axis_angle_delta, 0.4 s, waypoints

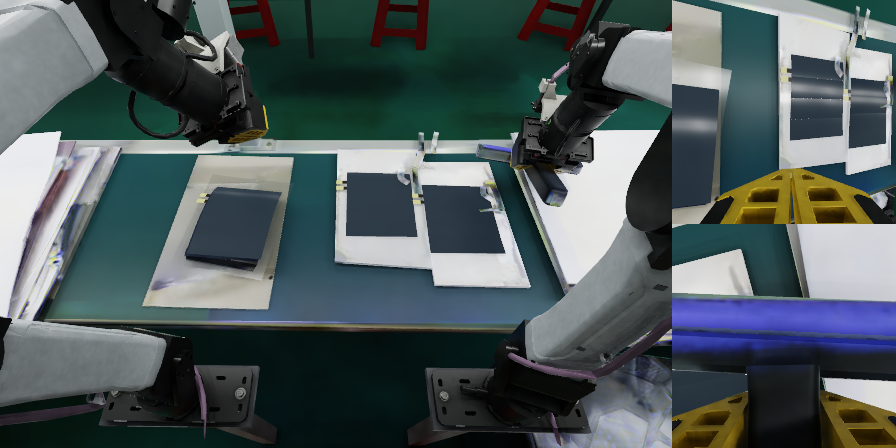R 358 -334 107, 28 -6 -96, -21 -98 0, 29. L 297 118 238, 40 -43 -81, 1 -88 47, 0. Camera -84 -1 553, 58 2 -82, 2 -100 -1

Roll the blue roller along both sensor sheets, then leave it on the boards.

right position: 1.7 -7.1 0.3; rotation: -0.32 -0.75 -0.58 16.7; gripper: 0.0
left position: 0.0 0.0 0.0; rotation: -0.54 -0.03 0.84 0.1
